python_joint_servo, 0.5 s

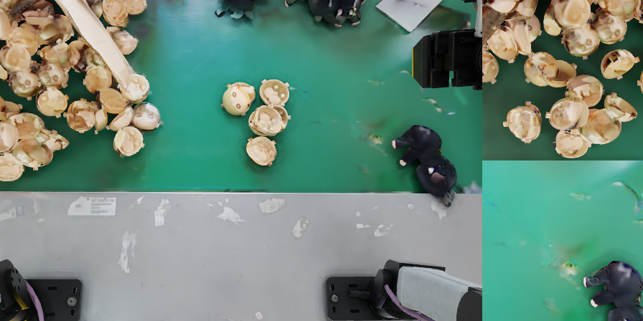R joints -6 78 97 -81 -5 -11, 289 -317 299, 47 4 -88, 10 -100 1, 75. L joints 14 78 97 -83 6 11, 277 347 302, 47 0 -88, 1 -100 0, 94. Camera -7 -8 849, 28 -6 -96, -1 -100 6
right.servo_j([-0.104, 1.369, 1.699, -1.420, -0.081, -0.183])
right.gripper.move(0.075)
left.servo_j([0.239, 1.353, 1.698, -1.442, 0.107, 0.196])
left.gripper.move(0.094)

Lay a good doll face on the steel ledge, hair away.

right.servo_j([0.147, 1.435, 1.671, -1.376, -0.027, -0.094])
